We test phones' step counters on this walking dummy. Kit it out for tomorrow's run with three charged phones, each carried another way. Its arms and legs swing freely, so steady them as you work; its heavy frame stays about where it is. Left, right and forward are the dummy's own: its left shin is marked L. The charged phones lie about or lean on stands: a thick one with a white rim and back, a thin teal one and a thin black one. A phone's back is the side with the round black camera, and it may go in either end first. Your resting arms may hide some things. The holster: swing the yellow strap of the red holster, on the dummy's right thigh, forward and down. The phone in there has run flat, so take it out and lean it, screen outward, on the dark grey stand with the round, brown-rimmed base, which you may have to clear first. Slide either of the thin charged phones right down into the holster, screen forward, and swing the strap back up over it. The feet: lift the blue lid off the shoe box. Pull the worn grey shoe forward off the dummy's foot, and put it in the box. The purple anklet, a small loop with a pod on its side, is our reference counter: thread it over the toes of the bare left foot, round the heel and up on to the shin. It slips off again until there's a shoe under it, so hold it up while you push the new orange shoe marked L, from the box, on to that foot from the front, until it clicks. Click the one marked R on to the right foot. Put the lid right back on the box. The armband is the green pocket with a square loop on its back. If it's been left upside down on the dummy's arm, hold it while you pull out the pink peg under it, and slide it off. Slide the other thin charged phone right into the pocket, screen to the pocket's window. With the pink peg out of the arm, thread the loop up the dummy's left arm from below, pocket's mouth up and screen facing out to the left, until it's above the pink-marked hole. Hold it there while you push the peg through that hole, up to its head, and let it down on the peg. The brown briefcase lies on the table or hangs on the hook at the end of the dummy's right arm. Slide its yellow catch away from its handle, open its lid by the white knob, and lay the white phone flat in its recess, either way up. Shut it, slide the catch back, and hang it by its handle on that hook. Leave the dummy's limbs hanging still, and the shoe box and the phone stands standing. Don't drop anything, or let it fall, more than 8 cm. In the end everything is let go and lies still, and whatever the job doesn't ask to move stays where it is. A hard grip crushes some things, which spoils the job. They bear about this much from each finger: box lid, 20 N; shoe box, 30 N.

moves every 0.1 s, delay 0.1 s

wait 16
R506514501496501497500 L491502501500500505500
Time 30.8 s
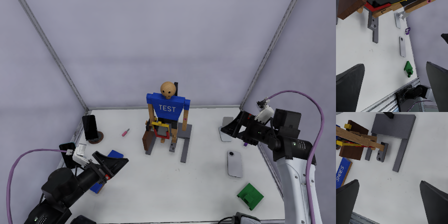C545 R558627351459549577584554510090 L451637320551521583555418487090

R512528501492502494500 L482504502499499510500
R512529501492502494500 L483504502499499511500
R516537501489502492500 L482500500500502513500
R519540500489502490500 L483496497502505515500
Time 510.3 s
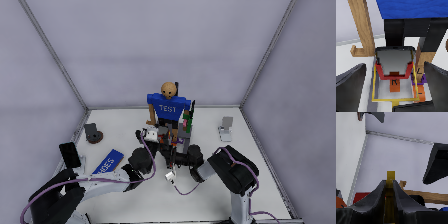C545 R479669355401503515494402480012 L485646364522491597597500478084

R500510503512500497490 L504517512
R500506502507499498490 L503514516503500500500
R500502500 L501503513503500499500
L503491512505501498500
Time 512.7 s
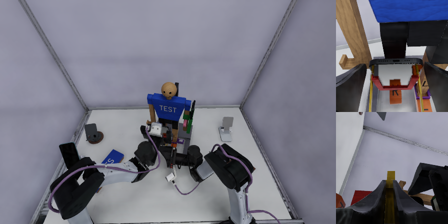C545 R479672356401504516491406468012 L487651375522489597597501478078

L499500500500499500460
L499500500500499500460
L499500500500499500460
L499500500500499500460
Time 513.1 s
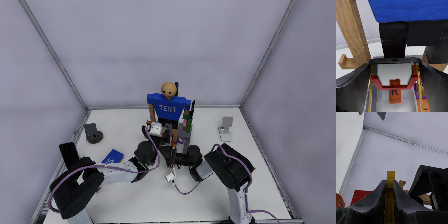C545 R479672356401504516491406468012 L487651375523489597597501477070

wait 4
L500497501501500498490
L500494502503501496490
L500490502503501495490
L500486502504501494490
L499482501504500494490
L499478500504500494490
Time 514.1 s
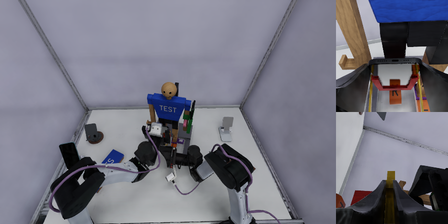C545 R479672356401504516491406468012 L487651375522489597597500478070

L498474499503500495490
L498470497502500496490
L498471497503501495490
L497471496503501495490
L497471496504501494490
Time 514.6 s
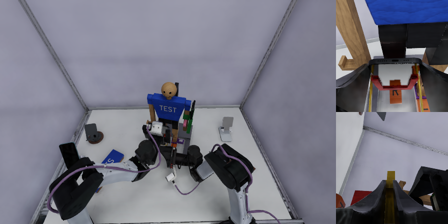C545 R479672356401504516491406467012 L488651375522491597597501478070

L497471496505500494490
L497471496505500494490
L497471496505501494490
L498472497505501494490
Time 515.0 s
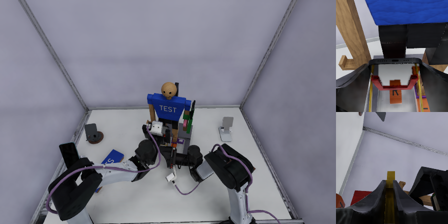C545 R479672356401504516491406467012 L487650375522492597597501478070

L498476498505501494490
L499484499504500495490
L500489500504500496490
L500489501504500496490
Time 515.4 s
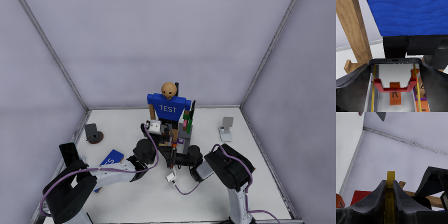C545 R479672356401504516491406467012 L487646374522490597597500477070

L500489501504500496490
L500489500504500496490
L500489500503500496490
L500490500503500497490
L500492500503500497490
L500492500503500497490
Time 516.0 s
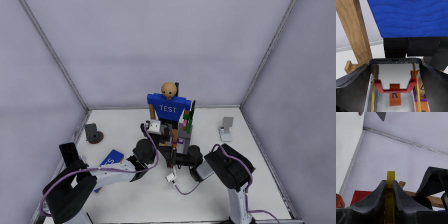C545 R479672356401504516491406467012 L487646374522489597597499477071

L501493500502500497490
L500493500502500497490
L500493500502500498490
L500493500502500498490
L500493500502500498490
L500493500502500498490
L501493500502500498490
L500493500502500498490
L500487499
L500482497501500499490
L499476495
L499471494500500500490
L498468492
L499470492498500502490
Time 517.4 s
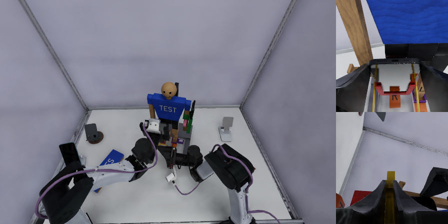C545 R479672356401504516491406468012 L486642374522488597597498477071

R501502501 L499474492497500503490
R501502501 L501480492496500504490
R501501502 L501489492494500506490
R501501501 L502502493491500509490
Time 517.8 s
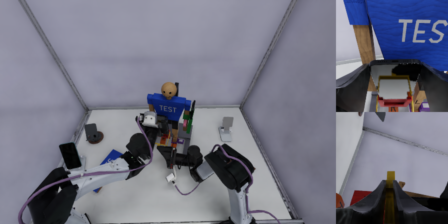C545 R479672356401504515491406468012 L485626372520480596597494478071

R501501501 L504513493488500512490
R501501501 L504518494487500514490
R501501501 L505527495486500514490
R501501501 L505534497486500515490
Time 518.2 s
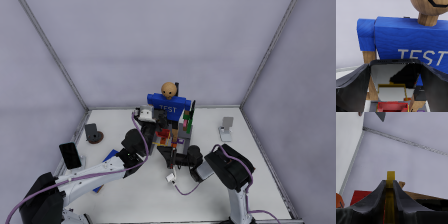C545 R479672356401504516491406468012 L484616370519477595597491478070

R501501501 L507542499486501515490
R501501501 L508546500486501515490
L508545499487501515490
L508544499487501514490
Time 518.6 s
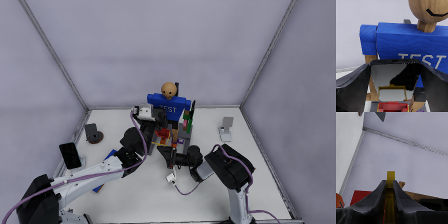C545 R479672356401504515491406468012 L484614370519478596597492479070

L507543500487501514490
L505540501488500513490
L502536502490500511490
L501530502492500509490
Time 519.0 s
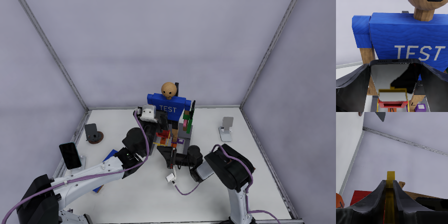C545 R479672356401504515491406468012 L485618369521483596597495478070

L501525501493500508490
L501522501494500506490
L501518501496500505490
L501512501498500503490
